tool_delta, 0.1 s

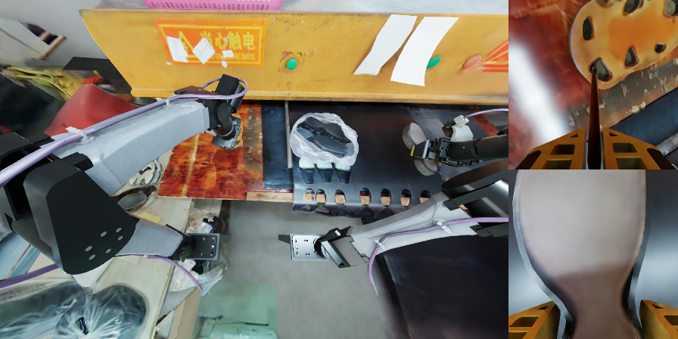R 602 448 249, 0 93 38, 96 11 -26, 53. L -86 437 315, 1 93 36, 33 -34 88, 7. Camera 704, 0 92 40, 100 0 0

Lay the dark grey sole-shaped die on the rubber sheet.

R535545518492516489459 L490451485511502503493
